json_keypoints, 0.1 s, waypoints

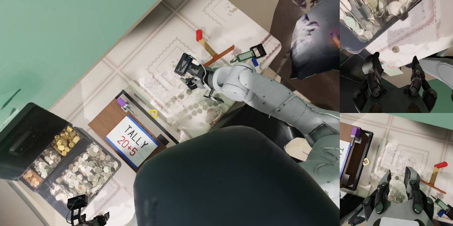R 440 -124 191, 50 50 -71, 71 -71 0, 36. L 31 376 67, 9 -3 -100, -2 -100 3, 80. Camera 190 20 1054, 15 -5 -99, -32 -95 0
{"right": {"points": [379.8, -183.7, 276.0, 420.2, -104.2, 191.0, 459.7, -143.9, 191.1]}, "left": {"points": [20.6, 379.4, 186.6, 30.2, 326.1, 68.5, 32.3, 425.7, 65.8]}}

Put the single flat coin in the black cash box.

{"right": {"points": [380.2, -183.4, 276.2, 420.5, -103.8, 191.2, 460.1, -143.6, 191.2]}, "left": {"points": [16.7, 378.6, 177.1, 25.4, 327.2, 58.0, 25.9, 427.0, 56.8]}}
